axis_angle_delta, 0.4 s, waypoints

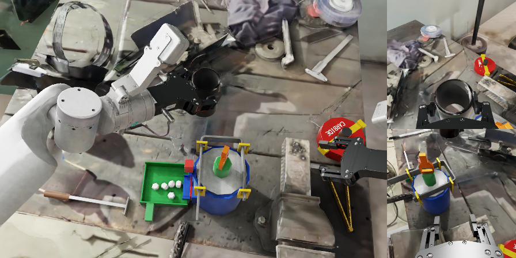R 463 -115 272, 25 78 -57, 95 -31 0, 48. L 543 128 334, 65 -63 -42, -70 -72 1, 56. Camera 169 87 879, 46 7 -89, 16 -99 0

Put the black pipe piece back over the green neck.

right position: 0.0 0.0 0.0; rotation: 0.03 0.61 0.79 0.1; gripper: 4.8
left position: -7.8 -4.9 2.4; rotation: -0.01 -0.12 -0.99 8.4; gripper: 1.5
